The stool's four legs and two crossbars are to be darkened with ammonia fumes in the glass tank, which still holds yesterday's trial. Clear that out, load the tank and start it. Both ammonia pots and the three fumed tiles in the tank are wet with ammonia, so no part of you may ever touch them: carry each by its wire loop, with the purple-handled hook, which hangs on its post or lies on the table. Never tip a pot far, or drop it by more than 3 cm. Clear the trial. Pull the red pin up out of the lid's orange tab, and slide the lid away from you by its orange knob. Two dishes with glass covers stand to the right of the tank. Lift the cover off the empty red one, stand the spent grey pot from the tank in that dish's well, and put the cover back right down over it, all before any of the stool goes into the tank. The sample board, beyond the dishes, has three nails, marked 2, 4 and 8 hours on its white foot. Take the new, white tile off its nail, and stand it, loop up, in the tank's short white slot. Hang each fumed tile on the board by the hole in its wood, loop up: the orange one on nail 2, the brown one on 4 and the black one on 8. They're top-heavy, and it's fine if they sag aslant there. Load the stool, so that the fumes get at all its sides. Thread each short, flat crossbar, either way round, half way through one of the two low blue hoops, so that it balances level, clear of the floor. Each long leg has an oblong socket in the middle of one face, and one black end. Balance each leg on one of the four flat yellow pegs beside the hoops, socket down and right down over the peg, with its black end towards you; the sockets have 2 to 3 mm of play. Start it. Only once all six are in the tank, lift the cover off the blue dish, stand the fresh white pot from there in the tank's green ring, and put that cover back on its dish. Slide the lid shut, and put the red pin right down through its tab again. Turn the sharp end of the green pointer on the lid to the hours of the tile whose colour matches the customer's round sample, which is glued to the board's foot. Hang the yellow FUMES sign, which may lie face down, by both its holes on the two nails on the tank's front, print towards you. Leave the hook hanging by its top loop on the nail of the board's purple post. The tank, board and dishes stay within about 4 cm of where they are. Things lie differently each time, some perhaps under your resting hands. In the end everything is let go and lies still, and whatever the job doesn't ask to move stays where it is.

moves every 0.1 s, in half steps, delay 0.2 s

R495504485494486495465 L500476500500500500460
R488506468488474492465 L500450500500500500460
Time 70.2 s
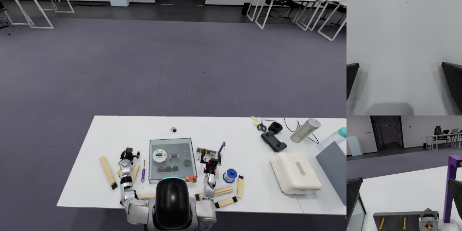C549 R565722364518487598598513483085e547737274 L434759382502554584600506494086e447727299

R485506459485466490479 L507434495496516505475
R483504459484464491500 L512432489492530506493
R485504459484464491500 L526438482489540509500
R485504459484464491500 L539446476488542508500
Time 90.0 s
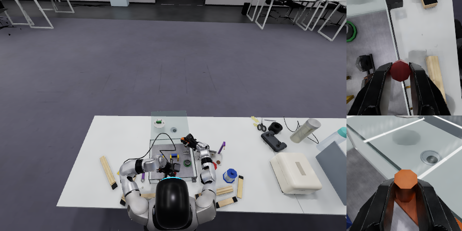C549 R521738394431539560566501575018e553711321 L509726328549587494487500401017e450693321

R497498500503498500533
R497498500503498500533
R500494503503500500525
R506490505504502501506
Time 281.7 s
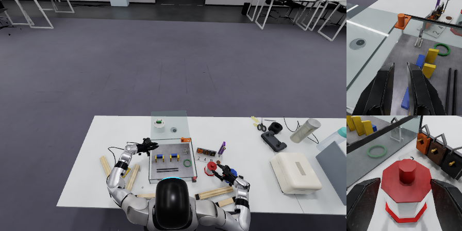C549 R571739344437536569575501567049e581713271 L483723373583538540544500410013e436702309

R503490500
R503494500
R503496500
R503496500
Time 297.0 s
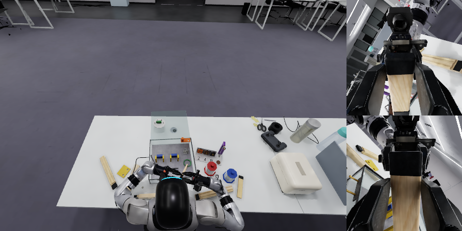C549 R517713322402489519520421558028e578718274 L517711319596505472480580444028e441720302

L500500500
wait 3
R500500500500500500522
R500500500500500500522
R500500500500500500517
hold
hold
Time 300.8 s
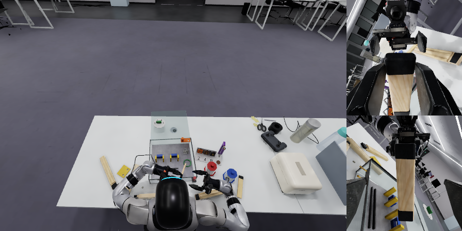C549 R529715320402489519520422559078e581713272 L517712320596516477474581447028e439717302

L508506518519482537490
L509508521516482537490
L507512522514482539490
L505514525513482540490
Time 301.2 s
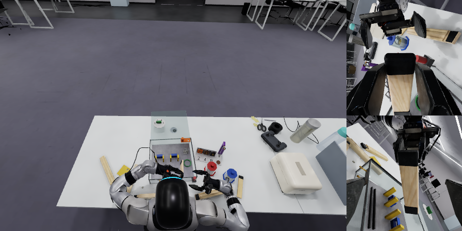C549 R529715320402489519520422559080e581713272 L518713322592538490461580454028e437710306

L501516527513482540490
R486502517484496494500 L497518529512484542490
R471506533468492491500 L492520530512484542490
R461502543457490489500e512480542 L486524532510484543490
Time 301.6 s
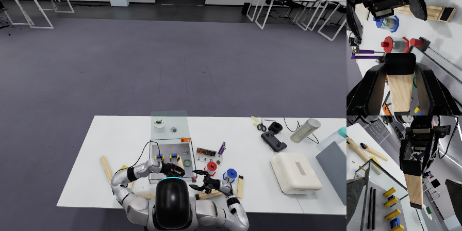C549 R529715320402490518519422559080e581713273 L519714326580559502447573458028e440702312

R458498543454492489500 L480526533508486543490
R459498542452492488500 L470530532508488543490
R459502542451490487500 L463534534508490543490
R461516543451490487500 L451540532506496545490
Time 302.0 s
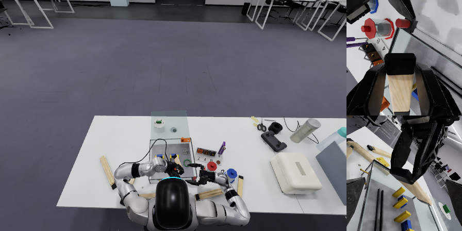C549 R523714328401499514511435575080e582710280 L517717329562578510431560459028e444695318

R461530543451492487500 L444544529505500544490
R464550543452494488500 L435548524505506541490
R468564541454494487500 L432550521506510539490
R480554530467494490500 L449536517505510528490
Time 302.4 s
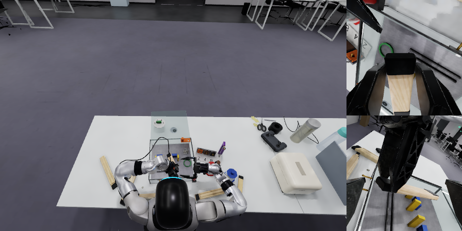C549 R515715335401509506502457590080e581709291 L509725333539591512418541461028e445690319

R481558528469494490500 L451538514504512527490e489482491
R477562533469494490500 L444544513504514527490e486482488
R478558531472496489500 L448542511503514524490
R479562534470494485500 L448544508503518524490
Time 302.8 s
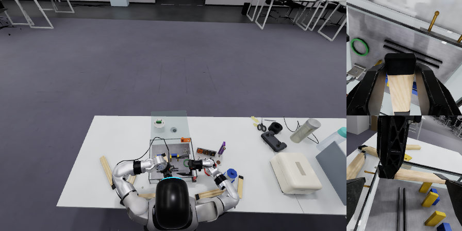C549 R510724341401513499496478597080e576713299 L499732334523597512409525468028e443689317

R473562538466492484500 L445548509505522528490
R478546531474494488500 L455536509505518522490
R497528516487500491500 L467532508505520522490
R503510505 L469534508505524525490e513488509
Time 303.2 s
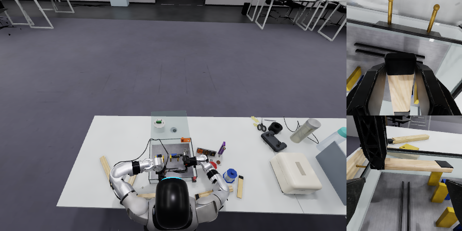C549 R504734347402518491491497599080e568716308 L490740335510599511403512480028e441689316

L479540509504518520490e515494510
L487542510504508511490
L494540508
L495534509
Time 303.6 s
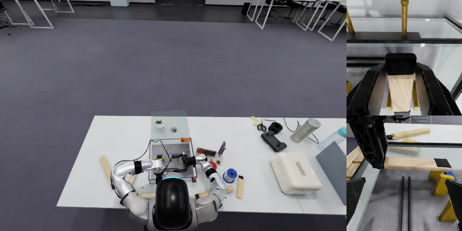C549 R504736348402519491491501600080e566717309 L486746335500599511400501493028e443688317

L497526510
L497516510
L497512510
L498514509
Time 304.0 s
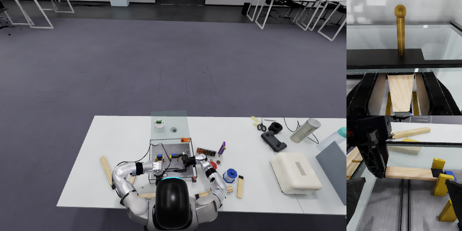C549 R504736348402520491491501600080e565717309 L486752335499599511400500494028e443691317

L498516509
L498516509
L498516509
L498512509
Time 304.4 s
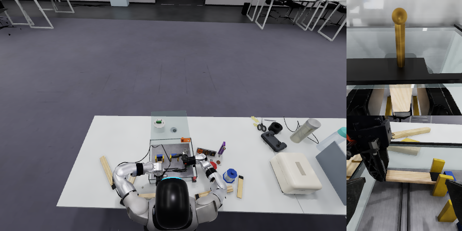C549 R504736348403520491491500600080e565716310 L486754335499599511400500494028e444693317

L498506509
L498502509
L499500507
L499500507
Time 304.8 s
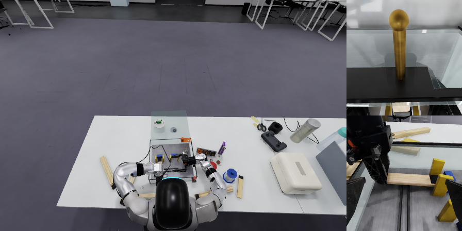C549 R504736348403520491491500600080e565716310 L486756335499599511400500493028e444694318

L498500509
L498500506
hold
hold
hold
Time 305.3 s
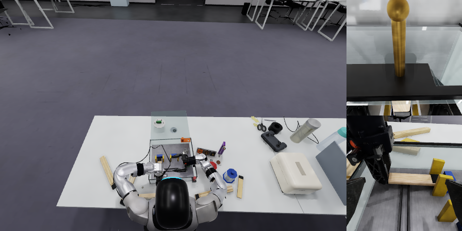C549 R504736348403520491491500600080e565716310 L485756336499599512400500493028e444694318

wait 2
L500498503
L499498504
L502498504
L502496504
L502496504
L502496504
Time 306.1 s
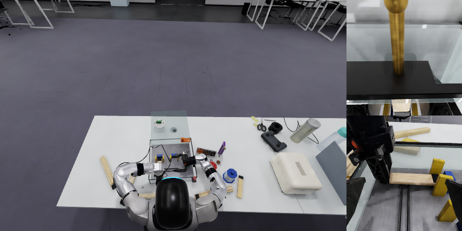C549 R504736348403520491491500600080e565716310 L485756336498599513400499492028e444694318

L502496504
L502496507
L503496508
L503496508
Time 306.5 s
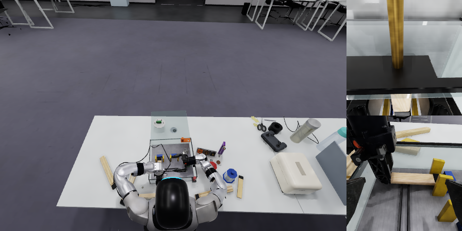C549 R504736348403520491491500600080e565716310 L485756337498599513400499493028e444694318

L503496508
L503496508
L503496508
L501496511
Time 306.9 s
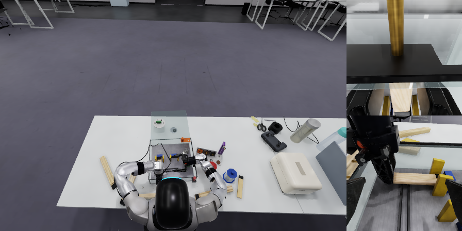C549 R504736348403520491491500600080e565716310 L485756339498599513400499493028e445693318

L501496514
L503498515
L503496515
L503496515
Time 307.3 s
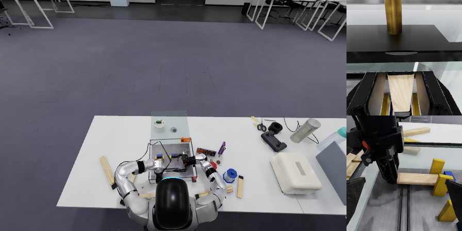C549 R504736348403520491491500600080e565716310 L485756341498599513400499493028e446693319

L501496514
L501496514
L503496515
L503496515
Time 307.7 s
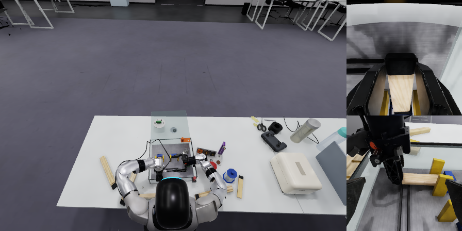C549 R504736348403520491491500600080e565716310 L485757343498599513400499493028e447693319

L503496515
L501496514
L501496514
L501496514
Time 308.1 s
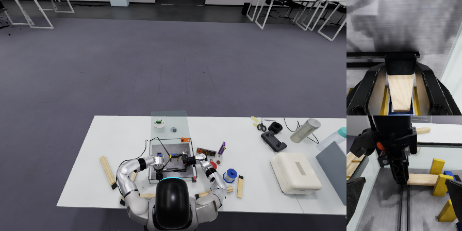C549 R504736348403520491491500600080e565716310 L485757346498599513400499493028e448693320

L501496517
L501496514
L501496514
L500496516
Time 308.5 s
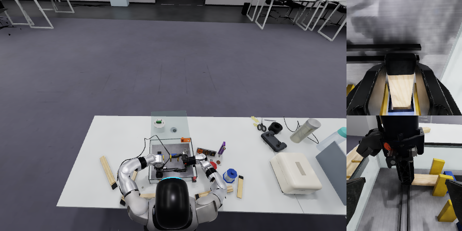C549 R504736348403520491491500600080e565716310 L484757348498599513400499493028e449693321

L503496515
L500496516
L501494517
L500494516
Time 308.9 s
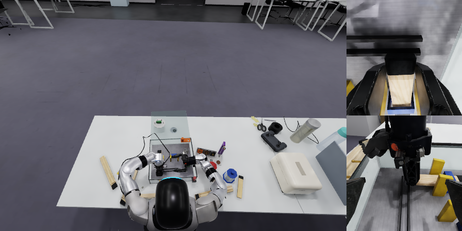C549 R504736348403520491491500600080e565716310 L484757351498599513400499493028e451693321

L500496516
L500496516
L500496516
L499494517
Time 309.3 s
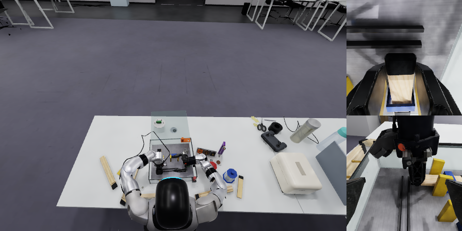C549 R504736348403520491491500600080e565716310 L484757353498599513400499493028e452693322

L500496518
L499494517
L498496514
L498498512
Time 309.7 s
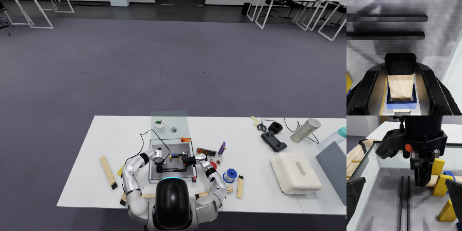C549 R504736348403520491491500600080e565716310 L484757356499599512400499493028e454693323

L499498507
L499496504
L497496503
L497496503
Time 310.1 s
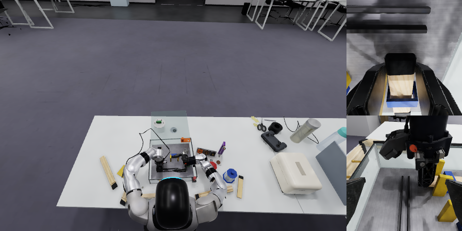C549 R504736348403520491491500600080e565716310 L484757357499599512400500493028e455693323

L497496503
L497496503
L500496503
hold
hold
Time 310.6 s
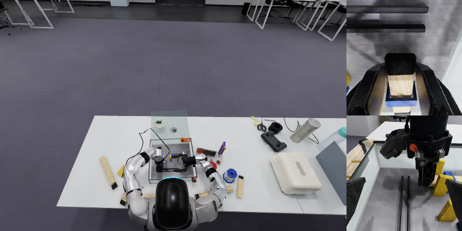C549 R504736348403520491491500600080e565716310 L484757357499599512400499493028e455693323

hold
hold
L500500500501502498515
L500500500500502497515
L501500498498502499512
